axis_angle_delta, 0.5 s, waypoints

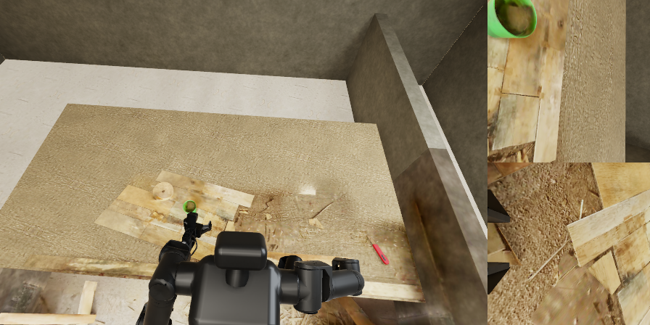R 188 -59 26, 40 53 -75, 79 -61 -1, 42. L 353 229 153, 80 -12 -59, -14 -99 1, 107. Camera -118 -14 1475, 54 2 -84, 7 -100 2

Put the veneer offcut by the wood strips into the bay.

right position: 0.2 0.1 1.1; rotation: 0.36 -0.92 -0.18 0.5; gripper: 3.4
